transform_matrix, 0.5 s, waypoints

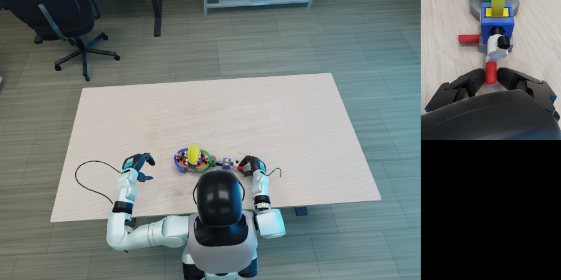R 308 -118 24, 13 72 -68, 98 -18 0, 13, tips -10 72 124, -9 93 122, -47 42 55. L 261 272 174, -3 -49 -87, 100 -7 0, 48, tips 13 52 127, 14 108 132, 46 40 54. Camera -112 27 1105, 47 -1 -88, -5 -100 -2
right matrix: 0.121 0.984 0.130 0.308 0.674 -0.178 0.717 -0.118 0.729 0.001 -0.684 0.024; gripper: 0.013; thumb: -0.010 0.072 0.124; index: -0.009 0.093 0.122; middle: -0.047 0.042 0.055
left matrix: 0.063 0.997 -0.032 0.261 0.866 -0.071 -0.494 0.272 -0.495 0.003 -0.869 0.174; gripper: 0.048; thumb: 0.013 0.052 0.127; index: 0.014 0.108 0.132; middle: 0.046 0.040 0.054

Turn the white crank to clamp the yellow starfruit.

right matrix: 0.114 0.986 0.122 0.300 0.670 -0.167 0.723 -0.117 0.733 -0.001 -0.680 0.036; gripper: 0.000; index: -0.009 0.094 0.123
left matrix: 0.062 0.998 -0.032 0.261 0.866 -0.070 -0.495 0.272 -0.496 0.003 -0.868 0.174; gripper: 0.053; index: 0.014 0.107 0.132
